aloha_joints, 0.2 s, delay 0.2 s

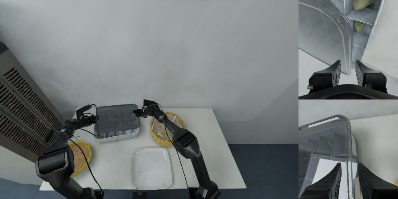R joints 33 133 -118 7 44 30, 494 50 122, 44 40 -81, 10 -91 -40, 28. L joints 21 99 -62 -58 32 44, 440 350 138, 67 -22 -71, -16 89 -43, 28. Camera -82 17 897, 68 -4 -73, -3 -100 3
[0.373, 1.735, -1.079, -1.016, 0.561, 0.767, 0.28, 0.583, 2.320, -2.058, 0.126, 0.774, 0.518, 0.28]

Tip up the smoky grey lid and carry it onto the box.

[0.403, 1.751, -1.055, -1.031, 0.565, 0.813, 0.28, 0.608, 2.342, -2.121, 0.154, 0.816, 0.499, 0.27]
